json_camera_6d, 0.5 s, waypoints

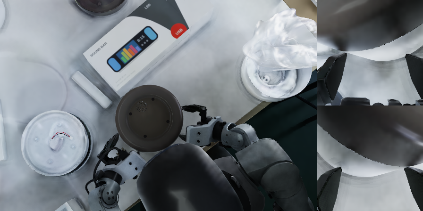R 66 44 939, -77 -17 62, 2 -97 -24, 72. L -83 107 931, 27 -62 74, 65 68 34, 72. Camera 987, 0 -16 -99
{"right": {"position": [0.066, 0.044, 0.939], "rotation": [-0.643, 0.168, -0.747, 0.025, -0.970, -0.240], "gripper": 0.072}, "left": {"position": [-0.083, 0.107, 0.931], "rotation": [0.712, -0.386, -0.586, 0.648, 0.684, 0.336], "gripper": 0.072}}

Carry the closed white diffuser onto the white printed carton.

{"right": {"position": [0.057, 0.048, 0.936], "rotation": [-0.624, 0.193, -0.757, 0.006, -0.968, -0.252], "gripper": 0.071}, "left": {"position": [-0.073, 0.105, 0.929], "rotation": [0.713, -0.366, -0.598, 0.636, 0.697, 0.332], "gripper": 0.071}}
